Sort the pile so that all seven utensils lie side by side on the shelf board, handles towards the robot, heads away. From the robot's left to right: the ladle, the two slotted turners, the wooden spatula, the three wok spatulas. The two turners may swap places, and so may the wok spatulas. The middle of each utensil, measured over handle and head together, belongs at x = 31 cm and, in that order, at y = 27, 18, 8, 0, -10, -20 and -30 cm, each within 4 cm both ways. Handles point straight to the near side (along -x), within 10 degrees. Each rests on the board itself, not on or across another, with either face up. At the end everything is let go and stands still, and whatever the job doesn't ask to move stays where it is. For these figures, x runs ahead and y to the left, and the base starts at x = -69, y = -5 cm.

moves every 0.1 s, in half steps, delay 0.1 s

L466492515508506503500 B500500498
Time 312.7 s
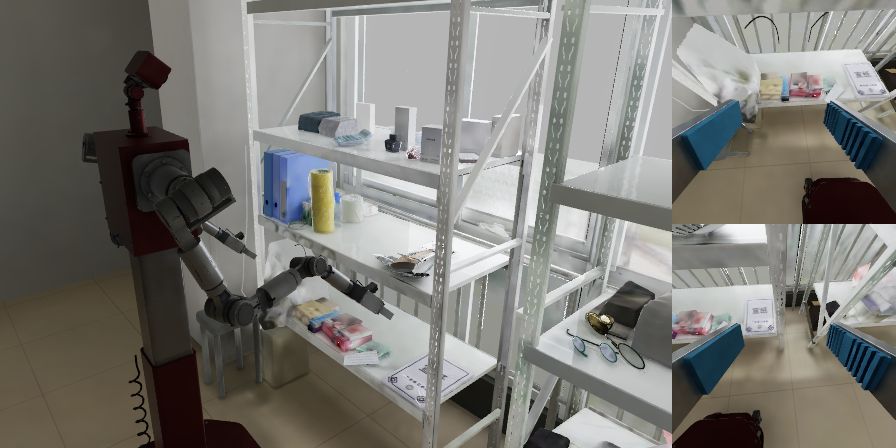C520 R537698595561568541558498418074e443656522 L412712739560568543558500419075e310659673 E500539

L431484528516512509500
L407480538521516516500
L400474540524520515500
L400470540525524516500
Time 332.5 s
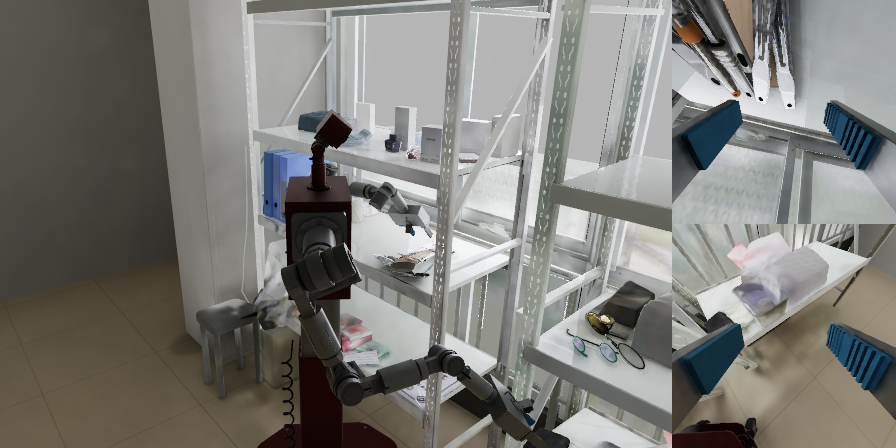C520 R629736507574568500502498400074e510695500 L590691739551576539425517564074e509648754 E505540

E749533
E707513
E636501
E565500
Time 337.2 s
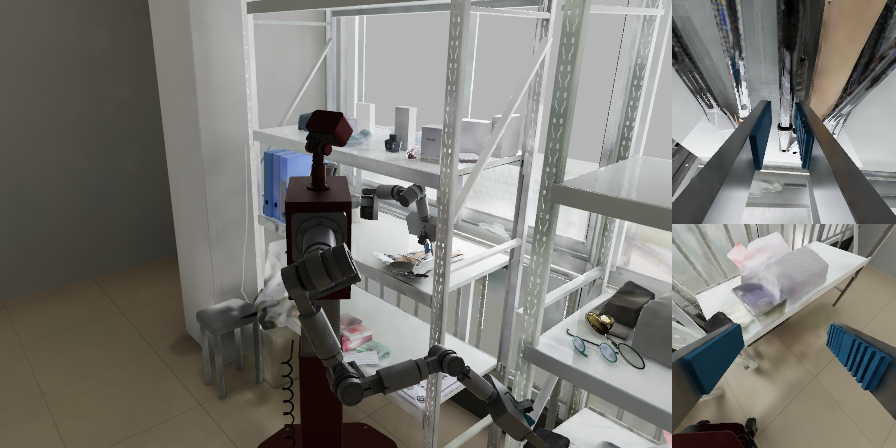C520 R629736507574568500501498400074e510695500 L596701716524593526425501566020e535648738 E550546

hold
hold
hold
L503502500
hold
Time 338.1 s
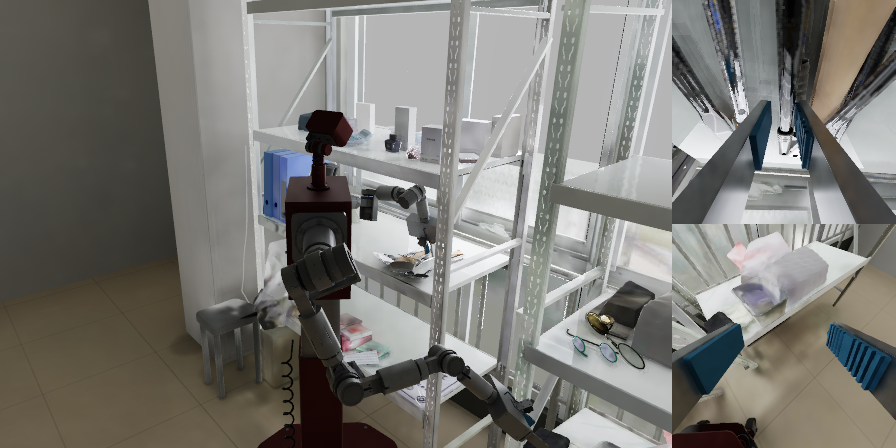C520 R629736507574568500501498400074e510695500 L596703716524593527425501566020e534649738 E550546

L500504500
L503506500
L503504500
hold
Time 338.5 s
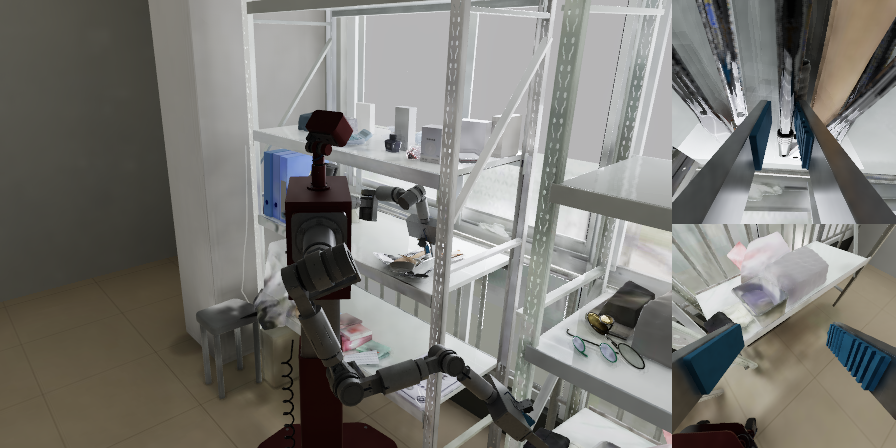C520 R629736507574568500501498400074e510695500 L596703716524593527425501566020e534649738 E550546

hold
hold
L500502500500502500480
L500502500500502500480
L500500500500500500490
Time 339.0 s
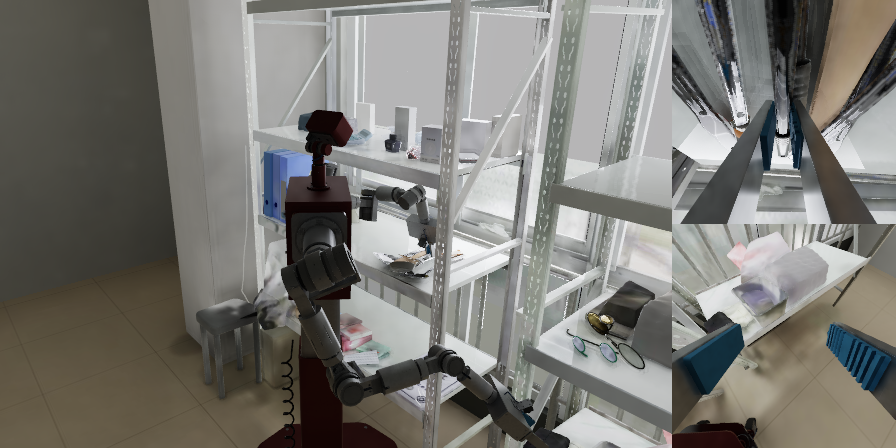C520 R629736507574568500501498400074e510695500 L596703716524593526425501567012e534649738 E550546

L500500500500500500490
L500502500500500500490
L500488500
L500474500
L498462501
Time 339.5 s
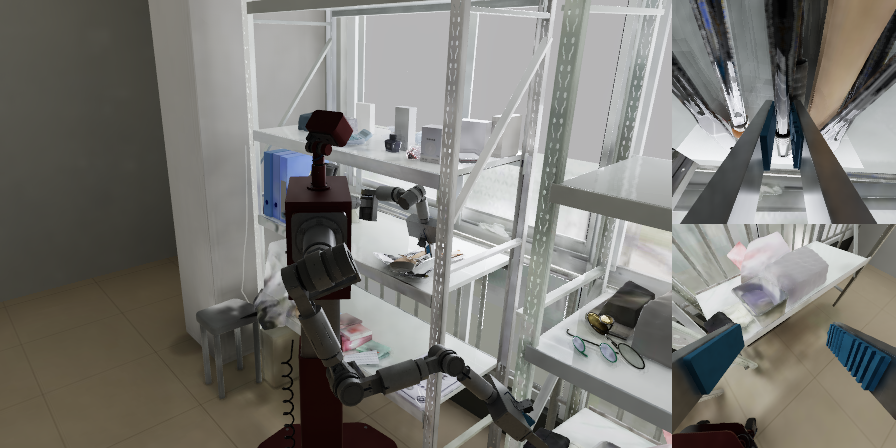C520 R629736507574568500501498400074e510695500 L596703716524593527425500566012e534648738 E550546

L500450500
L500452500
L502460499
L500480500
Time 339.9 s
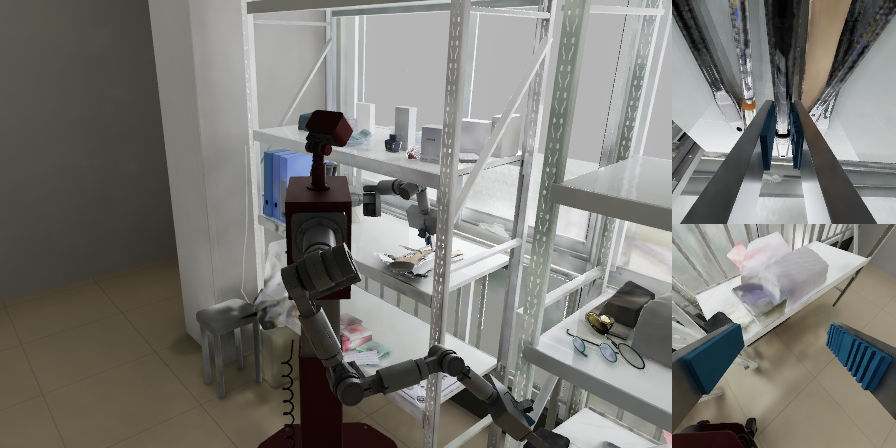C520 R629736507574568500501498400074e510695500 L596693717524593527425500566012e536645738 E550546

L500494500
hold
hold
L492498532502492499490
L481498563503484500490
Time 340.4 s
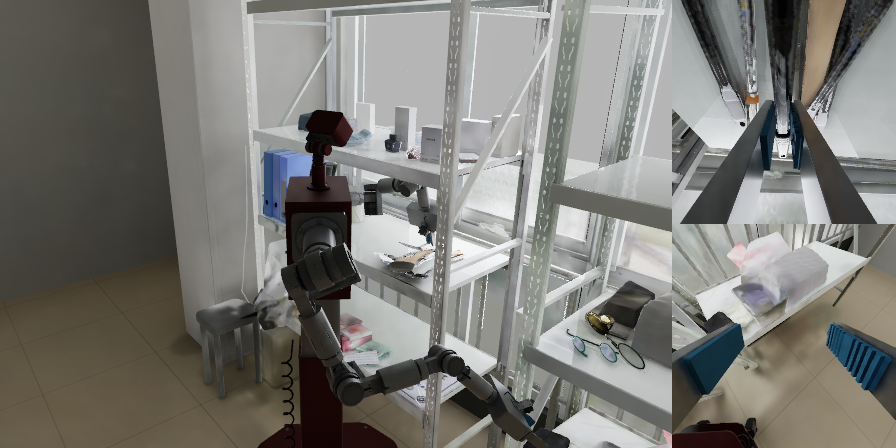C520 R629736507574568500501498400074e510695500 L596691717524593527425500566012e536643739 E550546

L466496590503474500490
L456496603503468500490
L452498607502462503490
L451498602502460503490
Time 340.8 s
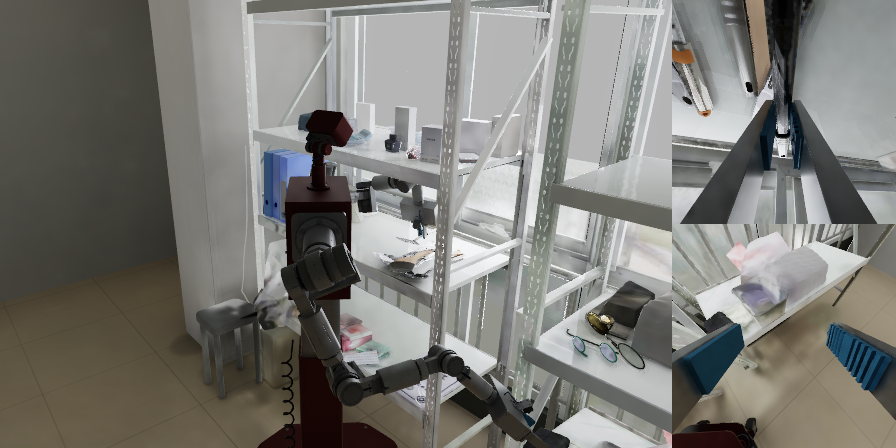C520 R629736507574568500501498400074e509695500 L588690736518593533414499550012e529643746 E550546

L451498597503458500490
L453500593503456500490
L458500586502452503490
L459500581502448503490
